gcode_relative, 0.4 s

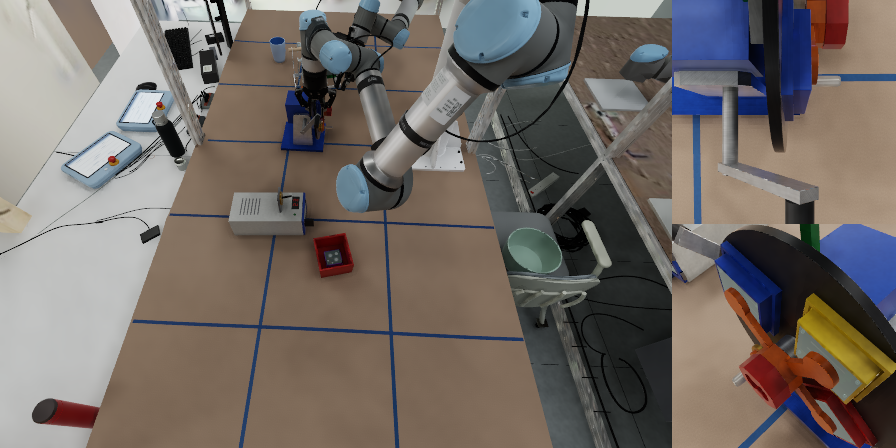R 385 -125 202, 34 52 -79, 70 -70 -16, 34. L 464 125 265, 0 0 -100, -100 3 0, 38. Camera 377 1107 1048, 1 -55 -83, -100 -3 1

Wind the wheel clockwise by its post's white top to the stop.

T1 G91 G1 X-8.3 Y50.0 Z-46.8 A8.9 B-0.7 C-18.8 S34.0
T2 G91 G1 X0.0 Y0.0 Z0.0 A0.0 B0.0 C0.0 S38.5
